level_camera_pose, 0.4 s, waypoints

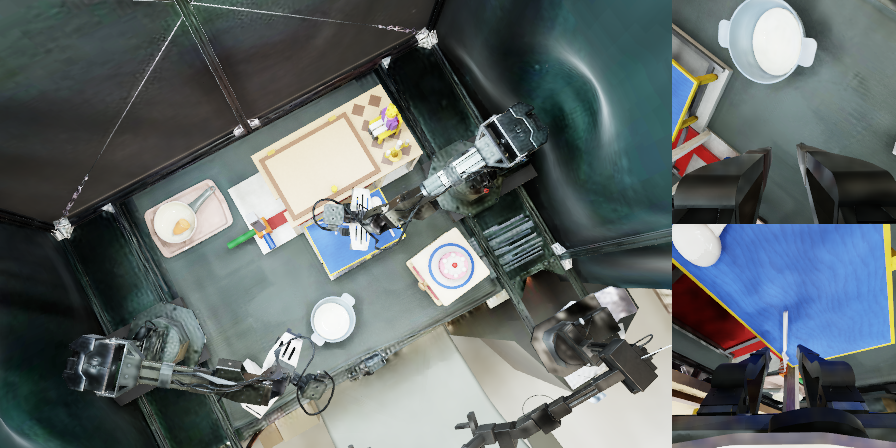R 17 1330 189, -52 85 6, -5 4 -100, 26. L -110 1247 -109, 15 94 31, -42 34 -84, 17. Camera 1459, 0 99 14, 100 0 0
R504833297448585506495504400026 L473812223515594531458534416017

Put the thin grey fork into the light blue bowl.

R504835297448585506495505400026
